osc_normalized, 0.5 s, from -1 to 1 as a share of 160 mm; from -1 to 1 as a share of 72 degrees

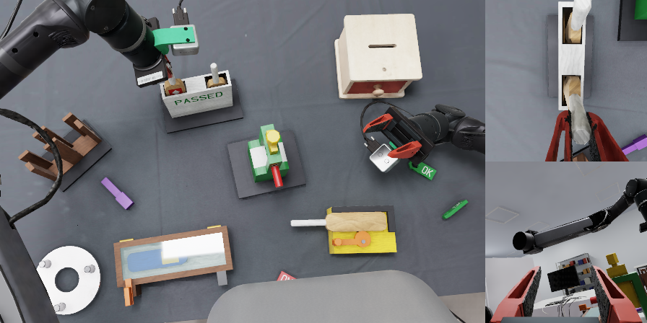R 377 -201 215, -24 80 56, 85 44 -27, 56. L 549 162 220, 1 -23 -97, -100 -7 0, 12. Camera 211 64 921, 22 -3 -98, -12 -99 0

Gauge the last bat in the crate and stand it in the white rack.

[0.000, 0.000, 0.000, 0.000, 0.000, 0.000, -0.16, -0.001, -0.003, -0.101, 0.000, 0.000, 0.000, 1.00]
